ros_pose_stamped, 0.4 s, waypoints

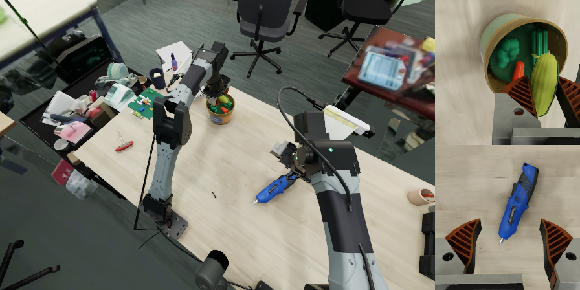R 342 -48 231, 36 7 -93, 0 -100 -8, 80. L 516 335 139, 32 -5 -94, 94 -9 33, 33. Camera 3 -5 807, 40 29 -87, 57 -82 0
right_pose: {position: {x: 0.3424, y: -0.0485, z: 0.2308}, orientation: {x: -0.982, y: 0.006, z: -0.184, w: 0.038}}
right_gripper: {position: 0.0800}
left_pose: {position: {x: 0.5159, y: 0.3345, z: 0.1388}, orientation: {x: 0.732, y: 0.661, z: 0.107, w: 0.127}}
left_gripper: {position: 0.0329}

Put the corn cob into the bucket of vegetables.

right_pose: {position: {x: 0.3421, y: -0.0487, z: 0.2300}, orientation: {x: -0.982, y: 0.006, z: -0.183, w: 0.037}}
right_gripper: {position: 0.0804}
left_pose: {position: {x: 0.5178, y: 0.3382, z: 0.1293}, orientation: {x: 0.731, y: 0.660, z: 0.112, w: 0.131}}
left_gripper: {position: 0.0000}
